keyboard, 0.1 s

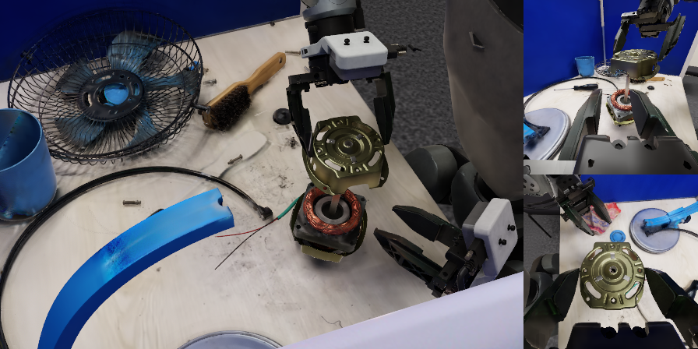R 92 475 464, 15 72 -68, -97 0 -22, 80. L 137 510 377, -77 -3 64, 63 4 77, 34. Camera 668, 0 75 66, 100 0 0

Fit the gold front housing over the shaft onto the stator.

R> f2 x41
